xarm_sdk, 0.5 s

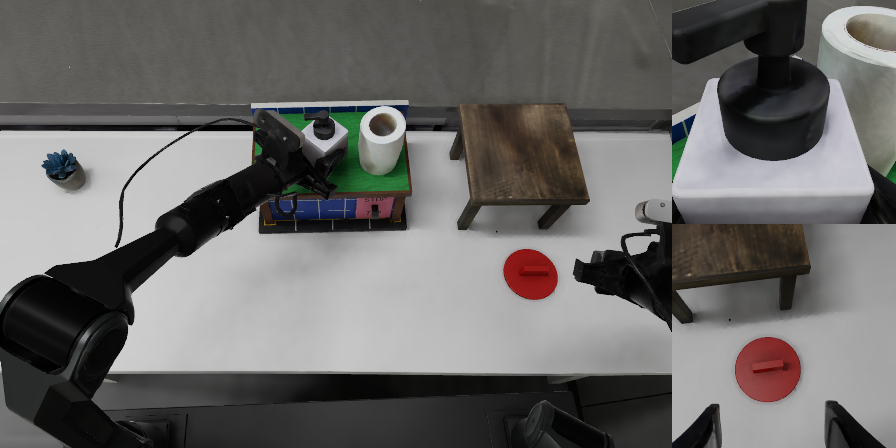R 202 -358 283, 59 -10 -80, -17 -99 0, 45. L 440 15 206, 68 -65 -35, -69 -72 1, 54. Camera 3 5 849, 42 -1 -91, -2 -100 0
right.set_servo_cartesian([202.5, -357.8, 282.6, 179.7, -37.0, -9.4])
right.set_gripper_position(393)
left.set_servo_cartesian([440.0, 15.4, 206.2, 178.5, -69.6, -42.3])
left.set_gripper_position(480)

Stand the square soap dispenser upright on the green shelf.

right.set_servo_cartesian([202.4, -357.8, 282.6, 179.7, -36.9, -9.4])
right.set_gripper_position(396)
left.set_servo_cartesian([445.8, 8.2, 200.1, 179.5, -70.1, -44.3])
left.set_gripper_position(115)
